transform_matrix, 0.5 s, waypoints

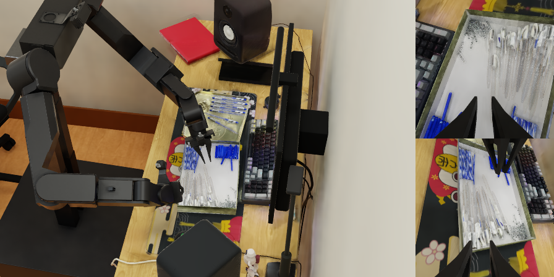R 456 -279 103, 29 71 -65, 91 0 41, 21. L 517 -108 78, 39 -49 -78, -89 -42 -19, 18. Camera 788 -1496 1726, -13 66 -74, 98 19 0
right matrix: -0.284 0.914 0.289 0.456 0.707 -0.004 0.707 -0.279 0.648 0.405 -0.645 0.103; gripper: 0.021
left matrix: 0.236 -0.888 0.394 0.517 -0.767 -0.419 -0.486 -0.108 0.597 -0.187 -0.780 0.078; gripper: 0.018

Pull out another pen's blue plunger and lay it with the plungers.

right matrix: -0.284 0.914 0.289 0.456 0.707 -0.003 0.707 -0.279 0.647 0.405 -0.645 0.103; gripper: 0.022
left matrix: 0.750 -0.563 0.347 0.475 -0.522 -0.826 -0.212 0.100 0.406 -0.022 -0.914 0.059
